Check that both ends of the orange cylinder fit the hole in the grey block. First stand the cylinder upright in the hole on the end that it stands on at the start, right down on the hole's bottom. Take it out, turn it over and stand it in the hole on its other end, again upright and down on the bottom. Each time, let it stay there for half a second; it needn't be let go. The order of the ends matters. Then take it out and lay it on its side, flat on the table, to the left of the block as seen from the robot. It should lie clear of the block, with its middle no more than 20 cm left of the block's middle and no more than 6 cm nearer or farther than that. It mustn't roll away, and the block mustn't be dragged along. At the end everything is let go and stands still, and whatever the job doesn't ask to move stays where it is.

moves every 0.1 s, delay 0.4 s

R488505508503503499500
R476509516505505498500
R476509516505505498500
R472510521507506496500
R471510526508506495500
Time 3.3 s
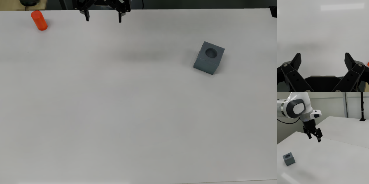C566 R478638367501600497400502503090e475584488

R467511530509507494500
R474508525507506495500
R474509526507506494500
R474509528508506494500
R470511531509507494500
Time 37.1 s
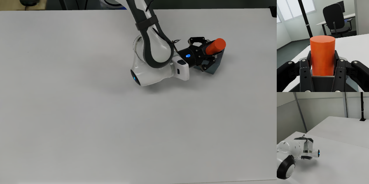C566 R583689384591500541540523411046e475618442

R499512505483500492490
R499509504488500494490
R499508503493500497490
R500508502497501498490
R500507502
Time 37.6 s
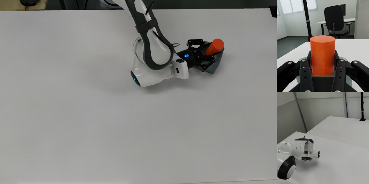C566 R582692385591500541541505409046e475619442

R500507502
R500507502
R500507501
R500507501
R501507501
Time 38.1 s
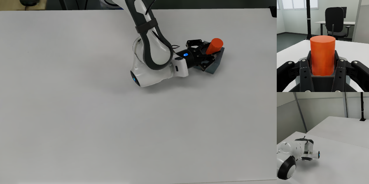C566 R582692386591500541541498409046e475619442

R501507501
R501507501
R501507501
R501507501
R501507501
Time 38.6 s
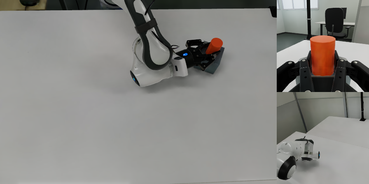C566 R582692386591499541541498409046e475617443

R501507501
R501507501
R501507501
R501507501
R501507501
R501507500
R501507501
R501507500
R501507500
R501507500
R501484500
R501460500
R505452501498500508490
R510445500495500515490
R517451502492500522490
R522460505490500526490
R526470508490500528490
R528478508490500528490
R527485506490500527490
R527489503490501526490
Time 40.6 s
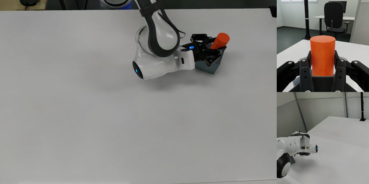C566 R586681384590515540541497409046e478610449

R526492500490501526490
R527493497490501526490
R527496495490502525490
R527499494490502525490
R525502494490503525490
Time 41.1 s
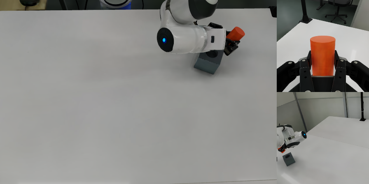C566 R597680387579550536543497410046e487601458

R524505493490503524490
R523508492490503524490
R522512491491503524490
R521515489491504524490
R520517489490504523490
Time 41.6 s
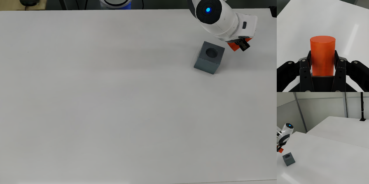C566 R605685388557578527544498410046e496601462

R518519490490504524490
R515519491490504524490
R513518491490504525490
R511518490490504525490
R510521490492505519490
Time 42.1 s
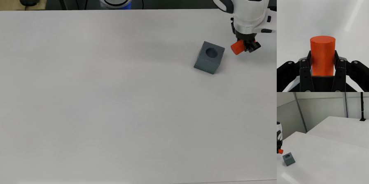C566 R610695388530594514545499411046e507605462

R510522490494505512490
R508520490496505508490
R505515489498505505490
R505507490498505504490
R505502492498505502490
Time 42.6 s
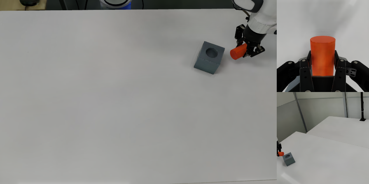C566 R613707388505600503546501411046e519613462

R506500493498505502490
R507498494497504501490
R507498494497504501490
R507497494497504501490
R507498494497504501490
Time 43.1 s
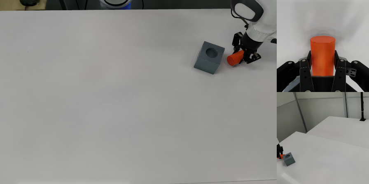C566 R612715387501600503545503411046e522618460

R507501494497505501490
R507502494497505501490
R507502494498505500490
R507502494498504500490
R507502494498504500490
R507502494498504501490
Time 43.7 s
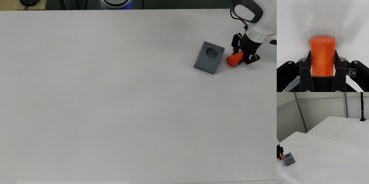C566 R612716387500600503545502411046e523619460

R507502494498504501490
R506502495498504501490
R505502495498503501490
R505502496498503501490
R504502496498503501490
R504502496
R503502497
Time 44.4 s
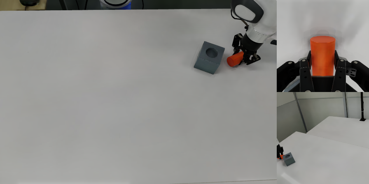C566 R613716387500600502544502410046e523620460

R502502498
R501502499
hold
hold
hold
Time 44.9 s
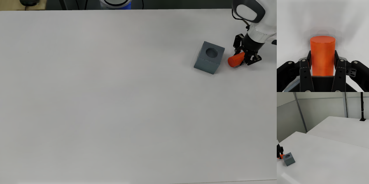C566 R614716386500600500542500409046e524620460

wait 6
R499502500501500500525
R499502500501500500525
R499502500501500500525
R500498499500500500517
R501492499500500499508
R501488499
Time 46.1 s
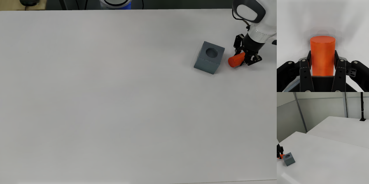C566 R614717386499600500542501409053e524621460

R500490500
R499493502
R497495504
R497497505
R496498505
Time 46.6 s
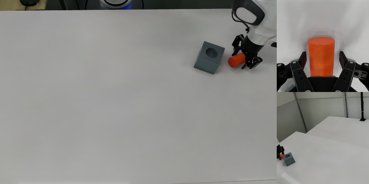C566 R615718385500600500542500409071e525622459

R496499505
R497482505
R498465504
R499443503
R500427502
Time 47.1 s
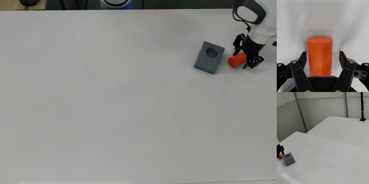C566 R614717385500600500542500409071e524620460

R502432501
R503442500
R504468500
R505488499
R506501498
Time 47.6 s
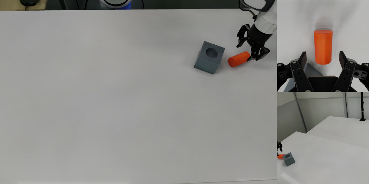C566 R613697386499600500542500409071e522616462

R506505498
R506505498
R507504498
R506503498
R504501498
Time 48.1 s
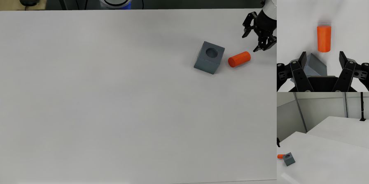C566 R612688386498600500542500409071e521614463

R502500498
R501499499
hold
hold
hold
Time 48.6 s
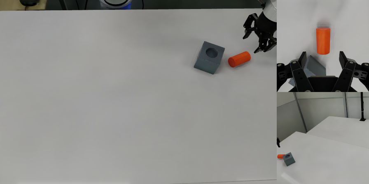C566 R614690385500600501542501409071e522615463

hold
hold
hold
hold
hold
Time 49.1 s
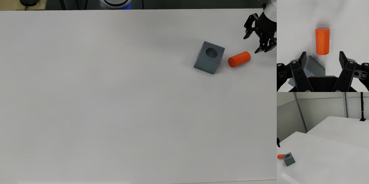C566 R614689385500600501542501409071e522616462

hold
hold
hold
hold
hold
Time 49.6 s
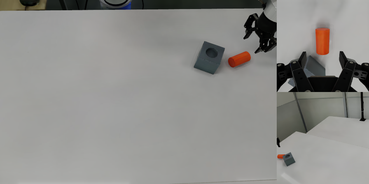C566 R614689385500600501542501409071e522616462

hold
hold
